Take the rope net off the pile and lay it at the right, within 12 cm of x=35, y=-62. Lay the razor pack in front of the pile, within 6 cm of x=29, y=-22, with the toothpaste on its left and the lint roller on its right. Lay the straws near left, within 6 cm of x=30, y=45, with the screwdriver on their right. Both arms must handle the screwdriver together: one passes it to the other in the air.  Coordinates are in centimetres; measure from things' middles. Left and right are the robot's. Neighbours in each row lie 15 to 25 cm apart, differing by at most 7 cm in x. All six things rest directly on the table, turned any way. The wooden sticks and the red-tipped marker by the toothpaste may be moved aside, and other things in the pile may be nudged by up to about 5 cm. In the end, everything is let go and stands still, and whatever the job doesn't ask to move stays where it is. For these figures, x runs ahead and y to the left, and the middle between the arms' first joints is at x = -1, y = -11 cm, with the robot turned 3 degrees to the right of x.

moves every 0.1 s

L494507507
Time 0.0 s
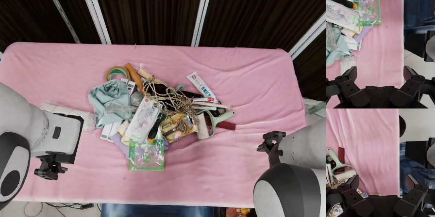C569 R565641262499600498491497400085e555554146 L440640272501600496493496400085e431554157

L488515515500501500500
L481524524
L474533530500502500500
L471538532499503501500
L470541533498504501500
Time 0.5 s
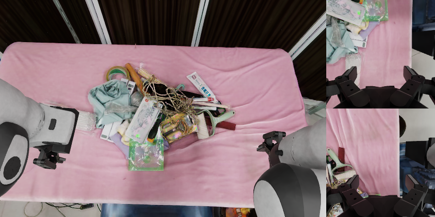C569 R565641262499600498491497400085e555554146 L435646280502600499492500400085e431551165

L470540534498504502500
L471538535498504502500
L470536536498504502500
L470536537498504501500
L469536537498504501500
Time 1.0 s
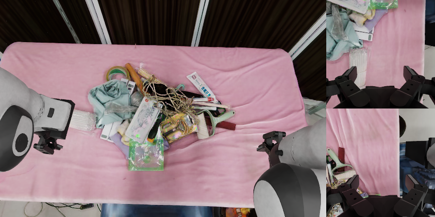C569 R565641262499600498491497400085e555554146 L426658291502600499489500401085e431547182

L469537537498504502500
L469537537498504502500
L470537537499504502500
L470538537499504501500
L470538537499503501500
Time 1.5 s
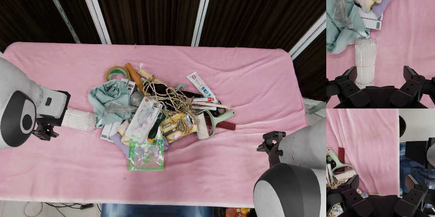C569 R565641262499600498491497400085e555554146 L417669302501600500486500401085e430547201

L471537536499503500500
L479529528
L482527526
L484524524
L485522522500502499500
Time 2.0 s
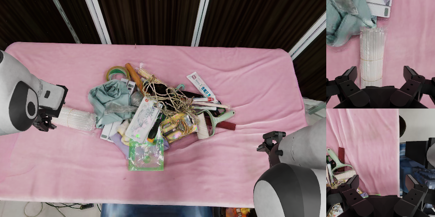C569 R565641262499600498491497400085e555554146 L410678311500600499485499401085e430550215

L485521520
L487519517
L489517515
L490515513
L491514512
